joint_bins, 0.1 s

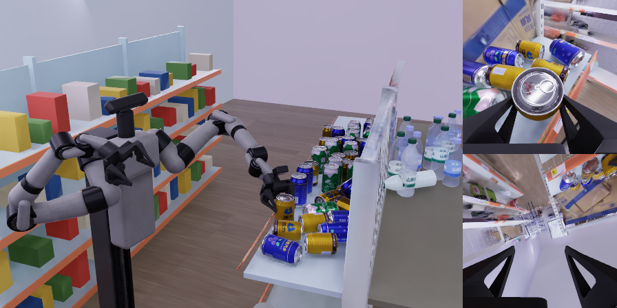R joints 46 68 134 -141 13 -49 -66, 319 -244 278, 93 4 -36, 8 95 30, 89. L joints 45 124 68 -123 109 14 -4, 575 160 69, 70 -54 -47, -61 -79 0, 65. Torso joints 609. Base. Camera 1212 -1172 795, -50 79 -34, 84 54 0

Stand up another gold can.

128 128 128 128 128 128 128 252 123 129 117 125 128 121 128 146 128 128 128 128
